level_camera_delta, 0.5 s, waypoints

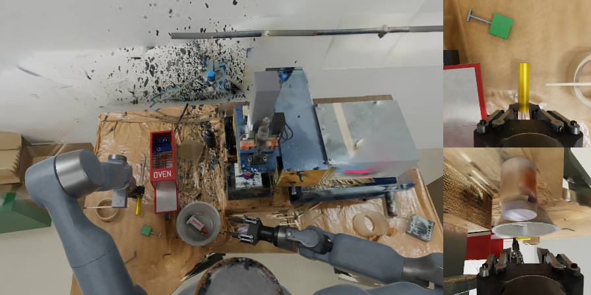R 31 1071 253, -89 38 27, -30 -1 -96, 42. L -327 1154 387, 0 100 8, -100 0 -2, 18. Camera 1187, 0 88 47, 100 -1 0

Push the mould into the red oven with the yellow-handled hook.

R500500500500500500501 L499500504500501500482
